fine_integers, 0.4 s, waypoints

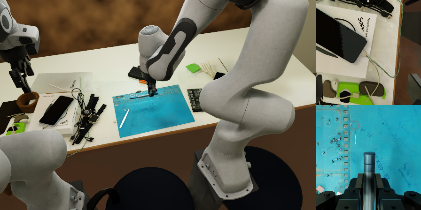R 381 -126 69, 1 0 -100, -100 -1 -1, 10. L 319 312 304, -4 2 -100, -100 1 4, 85. Camera -337 37 849, 62 -17 -76, -26 -96 0
38087,-12562,6913,-22332,22002,-24,1023,31907,31197,30375,21989,-22173,-710,8490

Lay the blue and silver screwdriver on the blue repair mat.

36929,-15285,7204,-27168,15750,72,0,31902,31197,30370,21988,-22172,-712,8493
